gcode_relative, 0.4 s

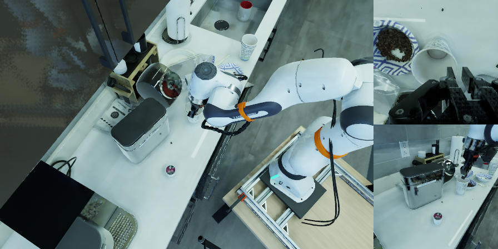R 444 189 161, 16 -5 -99, -40 91 -11, 19. Camera 49 576 1105, 35 -30 -89, -65 -76 0

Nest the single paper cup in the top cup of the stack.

G91 G1 X0.6 Y-1.3 Z0.9 A0.1 B0.1 C-0.2 S20.2
